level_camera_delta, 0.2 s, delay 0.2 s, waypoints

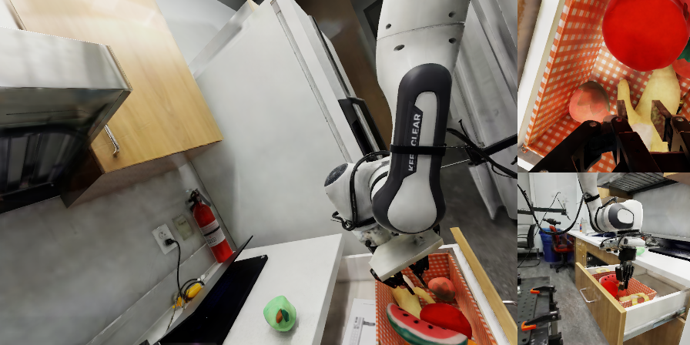R 203 448 485, 21 98 6, -97 20 10, 26. Camera 378, -4 8 100, 90 44 0

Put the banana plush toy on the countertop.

R506493491499500499501
